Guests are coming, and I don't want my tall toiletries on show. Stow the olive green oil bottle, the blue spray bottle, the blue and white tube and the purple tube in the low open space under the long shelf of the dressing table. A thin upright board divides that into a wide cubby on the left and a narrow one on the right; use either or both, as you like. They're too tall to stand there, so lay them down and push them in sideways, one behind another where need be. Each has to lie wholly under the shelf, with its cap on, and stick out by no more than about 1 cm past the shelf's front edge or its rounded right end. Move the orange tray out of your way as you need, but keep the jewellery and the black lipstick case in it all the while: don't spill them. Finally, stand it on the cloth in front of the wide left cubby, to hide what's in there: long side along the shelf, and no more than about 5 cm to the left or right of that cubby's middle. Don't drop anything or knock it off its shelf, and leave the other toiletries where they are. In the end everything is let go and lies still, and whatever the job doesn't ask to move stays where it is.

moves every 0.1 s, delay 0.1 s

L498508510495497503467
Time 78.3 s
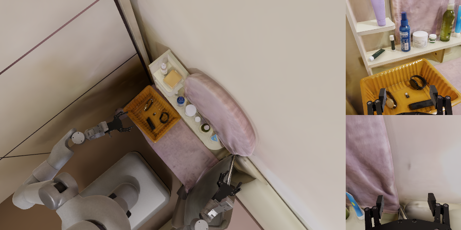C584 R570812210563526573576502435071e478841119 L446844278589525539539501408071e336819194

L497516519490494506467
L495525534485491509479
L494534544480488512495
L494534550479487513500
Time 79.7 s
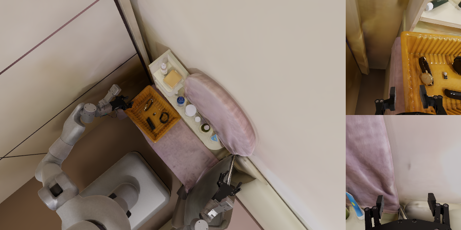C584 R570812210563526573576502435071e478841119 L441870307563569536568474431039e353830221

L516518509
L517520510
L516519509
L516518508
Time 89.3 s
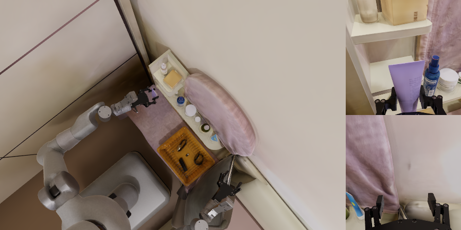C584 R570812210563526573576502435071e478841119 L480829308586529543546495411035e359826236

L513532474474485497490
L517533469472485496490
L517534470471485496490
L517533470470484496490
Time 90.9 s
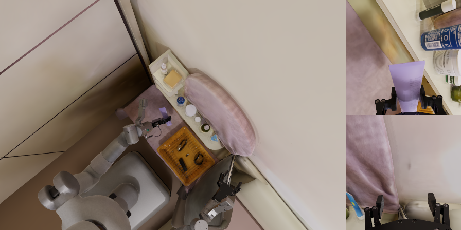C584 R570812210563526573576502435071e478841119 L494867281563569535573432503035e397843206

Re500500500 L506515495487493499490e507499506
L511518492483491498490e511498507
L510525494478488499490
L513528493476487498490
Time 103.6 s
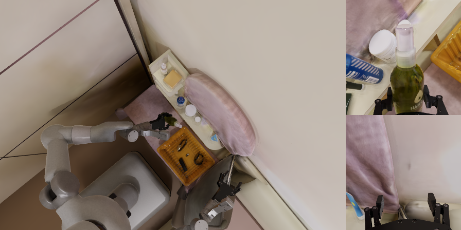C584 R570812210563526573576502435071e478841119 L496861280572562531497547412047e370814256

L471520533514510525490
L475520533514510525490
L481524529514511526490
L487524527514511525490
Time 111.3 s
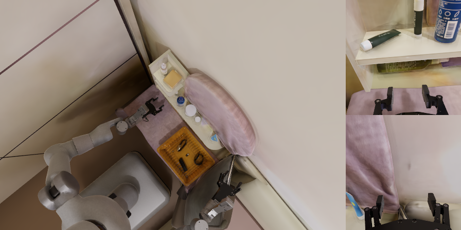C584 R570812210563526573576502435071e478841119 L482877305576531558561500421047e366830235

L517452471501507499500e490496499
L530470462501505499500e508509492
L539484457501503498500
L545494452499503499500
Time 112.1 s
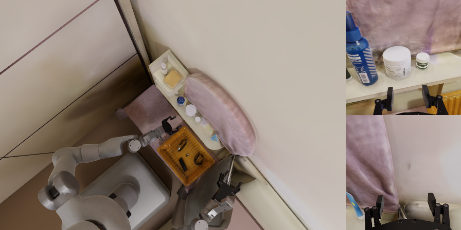C584 R570812210563526573576502435071e478841119 L509859274582528549551501414047e376836229

L546497453500503499500
L545498455500503500500e541509477
L545498455500503500500e541506476
L538498461
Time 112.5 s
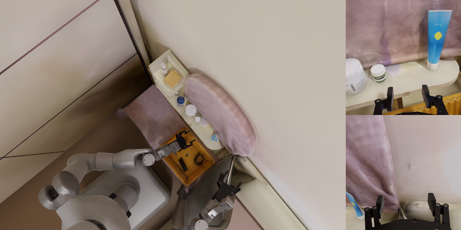C584 R570812210563526573576502435071e478841119 L528858255584527547548501412047e392840222

L531498469500502499500
L516500484
L504500496
L499501502
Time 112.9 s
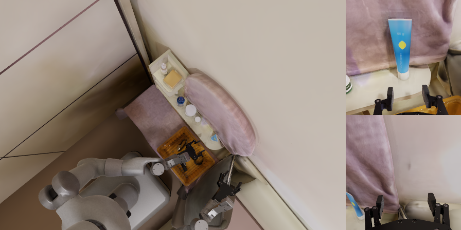C584 R570812210563526573576502435071e478841119 L538858244586526544545500411047e403840217

L499500502
L499500502
L499500502
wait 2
L511501508
L522502514499499500500
L532500517
L536500518
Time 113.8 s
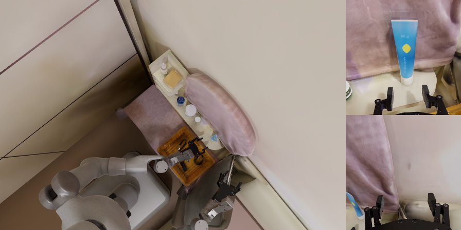C584 R570812210563526573576502435071e478841119 L544859249585527545547501412047e408838218

L533499519e535482515
L529499517e532481515
L517498509501500501460
L507499500500500501460
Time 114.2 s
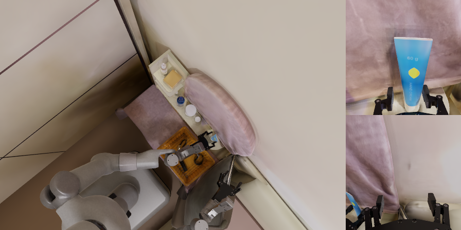C584 R570812210563526573576502435071e478841119 L556859256585527546547500412041e420833222

L502501496499500500466
L500501497499500500471
L500501497499500500471
L500501498499500500471
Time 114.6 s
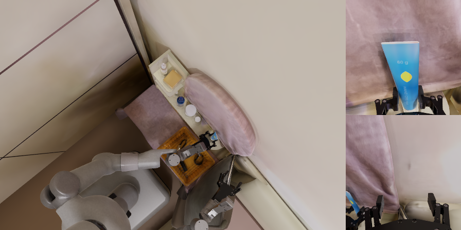C584 R570812210563526573576502435071e478841119 L557858256585527546547500412030e421832222

L490494493
L479488488
L463489481
L452493475e452515504
L456497476e457511504
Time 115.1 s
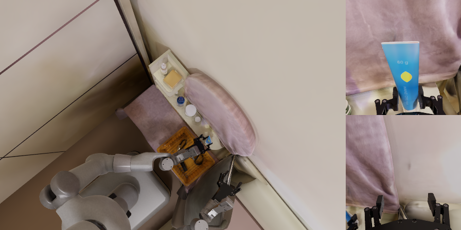C584 R570812210563526573576502435071e478841119 L546854250585527546548499412030e412836222

L465497480
L481498489
L494500497
hold
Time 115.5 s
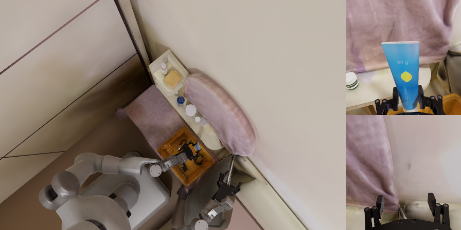C584 R570812210563526573576502435071e478841119 L534854243585528545547499412030e399839222

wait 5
L494502507495497499490
L487504512489494498490
L476507520480489498490
L470509526473486497490
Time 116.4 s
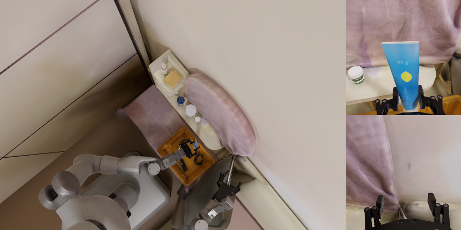C584 R570812210563526573576502435071e478841119 L530855247582532547553489416030e397840220

L467509529471484496490
L466509529471483497490
L467509528471484497490
L468508528472484496490e495502491
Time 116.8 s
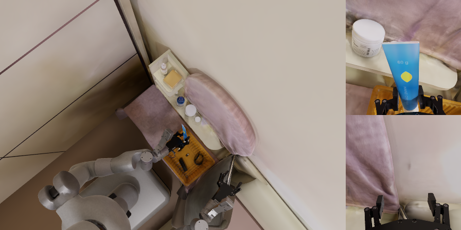C584 R570812210563526573576502435071e478841119 L517858259573549548568455442030e393842213

L469510528472483496490e498501496
L471511528472483496490
L476515525471483496490
L480518522471483496490e509499503
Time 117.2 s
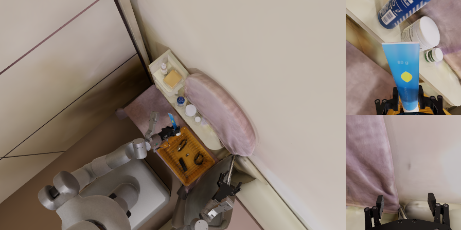C584 R570812210563526573576502435071e478841119 L504863270565564541574435484030e393843209

L487524517471484496490e510498511
L492529517473484497490
L498532511474485497490
L503531505475486497490e512496512
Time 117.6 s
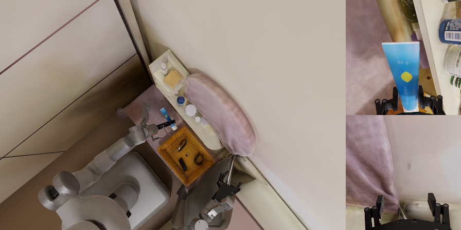C584 R570812210563526573576502435071e478841119 L499874277561575526569434529030e398842211

L507525501483491498490e503497517
L507520501492495500490
L512516494496498499490
L515515491e499498509
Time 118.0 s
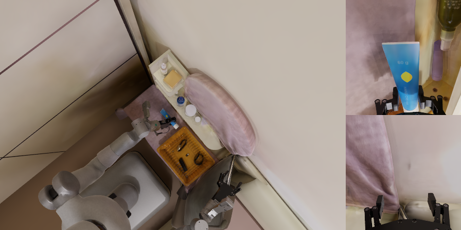C584 R570812210563526573576502435071e478841119 L501884277560578517563441551030e402841215

L510509493499500500514e496499510
L502503498501501501511
L501500500500501500509
hold
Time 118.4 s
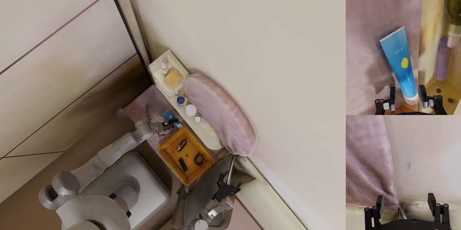C584 R570812210563526573576502435071e478841119 L504887275560578517563441551039e402840217

hold
hold
hold
L490487496
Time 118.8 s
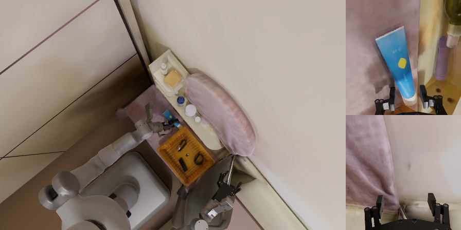C584 R570812210563526573576502435071e478841119 L504887275560578516563441551039e401840217

L480474494501501500500
L480478497513508501500
L484488498522515504500e462499513
L488498496525518506500e463496518
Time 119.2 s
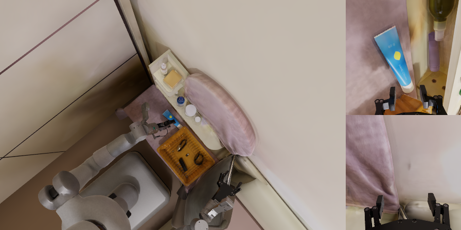C584 R570812210563526573576502435071e478841119 L498879274561577521567437539039e394841217

L491501499526519506500
L493503496525520506500
L492503498526519505500
L492503498526519505500
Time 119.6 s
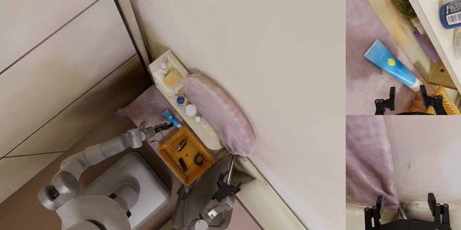C584 R570812210563526573576502435071e478841119 L495878274562571533577436493039e381839224

L492504496525520506500
L493504497525520506500
L494505497525519506500
L496509495525519506500
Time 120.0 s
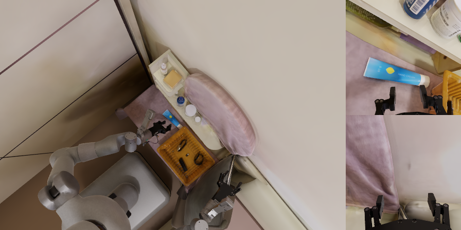C584 R570812210563526573576502435071e478841119 L493879274568561540573453449039e371834230

L498512494526519506500
L501515494525518506500e495493509
L504517493524518506500e500495508
L503515494518514504500
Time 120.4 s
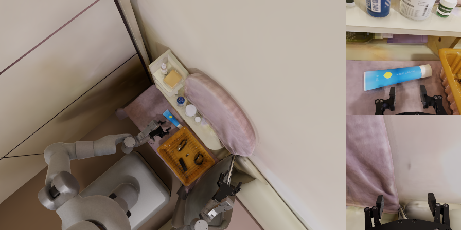C584 R570812210563526573576502435071e478841119 L493883272575551543556485419039e367830236

L502511496513510503500
L501505498507505502500
L500502499
hold
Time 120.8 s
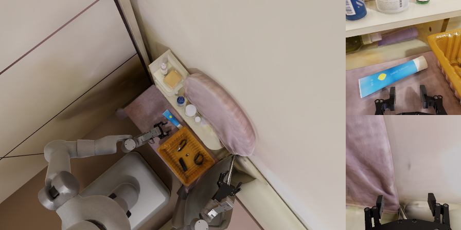C584 R570812210563526573576502435071e478841119 L494887271578547541547500412039e368829238

hold
L506507506
L513513512500498500500
L520508515
L525502515500501500500
